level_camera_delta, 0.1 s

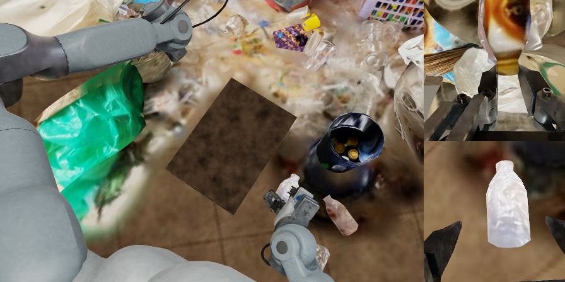R 213 1102 158, 13 87 47, 86 13 -50, 89. L -220 917 629, -44 70 56, -74 8 -67, 20. Camera 1189, 0 96 29, 100 0 0

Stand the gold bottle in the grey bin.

R505525506500501499499 L497522501499499501480
